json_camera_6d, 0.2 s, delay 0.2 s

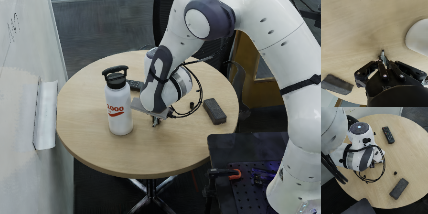R -14 50 1437, -1 65 76, -92 -30 25, 17. Camera 1010, -1 -75 -67
{"arm": {"position": [-0.014, 0.050, 1.437], "rotation": [-0.389, 0.700, -0.599, -0.921, -0.301, 0.247], "gripper": 0.017}}

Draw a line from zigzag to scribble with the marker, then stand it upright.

{"arm": {"position": [0.010, 0.022, 1.391], "rotation": [-0.398, 0.692, -0.602, -0.918, -0.304, 0.256], "gripper": 0.000}}
